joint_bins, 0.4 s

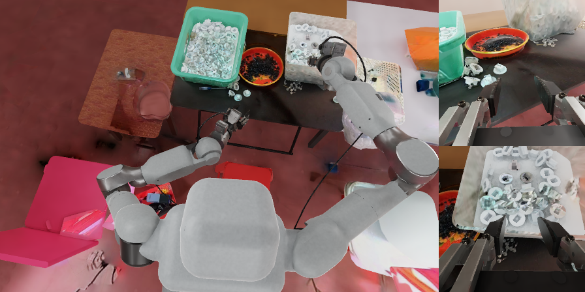R joints 43 40 -82 76 124 -31 32, 754 -339 185, 68 -5 -73, -7 -100 1, 45. L joints 26 -59 36 -108 -57 20 -39, 566 -59 66, 82 -43 -39, -47 -88 0, 45. Camera -6 19 1139, 34 1 -94, 8 -100 1

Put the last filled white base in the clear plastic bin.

done
